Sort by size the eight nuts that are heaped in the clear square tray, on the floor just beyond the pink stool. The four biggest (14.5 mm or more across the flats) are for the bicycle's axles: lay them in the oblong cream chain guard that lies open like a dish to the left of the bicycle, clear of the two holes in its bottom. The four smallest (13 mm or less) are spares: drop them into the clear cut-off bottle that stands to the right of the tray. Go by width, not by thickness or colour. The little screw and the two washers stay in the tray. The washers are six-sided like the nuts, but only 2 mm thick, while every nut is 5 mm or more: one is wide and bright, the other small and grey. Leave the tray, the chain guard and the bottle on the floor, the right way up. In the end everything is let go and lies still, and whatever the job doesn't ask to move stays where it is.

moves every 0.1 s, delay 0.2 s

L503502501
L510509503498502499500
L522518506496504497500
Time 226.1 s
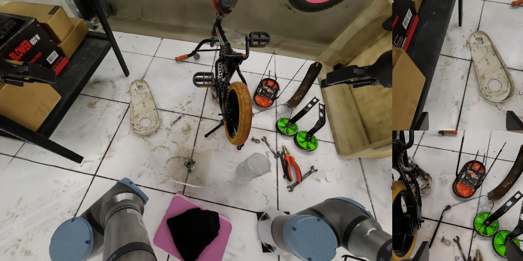C563 R597586329498587549600501502088 L402587327498588547600502502088

L537531509494507496500
L553543510491510495500
L570555509489513495500
L585565505486516495500
L598574498484518496500
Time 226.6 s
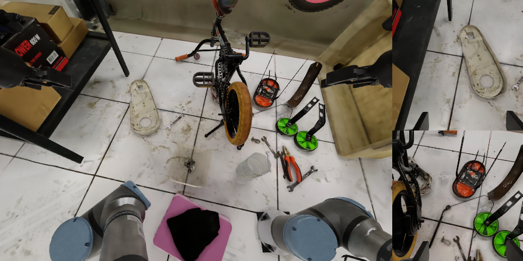C563 R597586329498587549600501502088 L410594329503590543600499497088

L607581488482519498500
L584563487486515499500
L587566477486516501500
L589568466486517503500
L595574453485518505500
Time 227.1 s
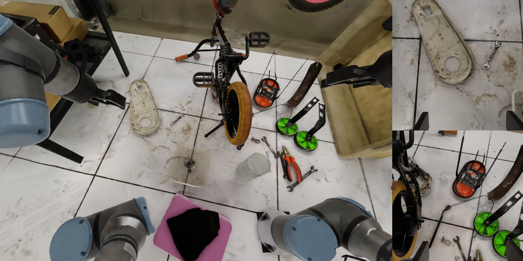C563 R597586329498587549600501502088 L440617327512596525597493479088

L575559460488515505500
L573560451488515506500
L568559445489515507500
L566560437490516509500
L561558434491516509500
